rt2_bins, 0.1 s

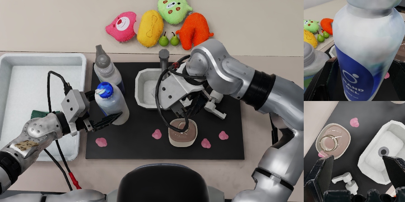R 244 -25 152, -18 24 -95, 79 61 0, 64. L 242 126 152, 49 -83 -27, -86 -52 2, 54. Camera 3 3 849, 33 4 -94, 2 -100 -4

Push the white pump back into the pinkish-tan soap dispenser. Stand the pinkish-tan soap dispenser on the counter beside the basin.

0 136 112 116 120 120 147 55 137 145 130 128 129 144 136
